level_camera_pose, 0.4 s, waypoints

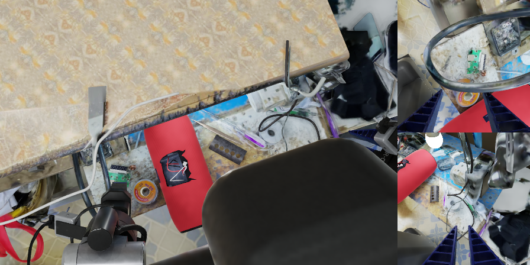R 281 905 136, -63 64 44, 57 1 82, 18. L -159 1027 18, -10 93 35, 5 -34 94, 64. Camera 1107, 0 99 16, 100 0 0
R570726284437564544557501582018 L460757255490593535505466594064

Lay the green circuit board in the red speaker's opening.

L462768261477596518509484598063
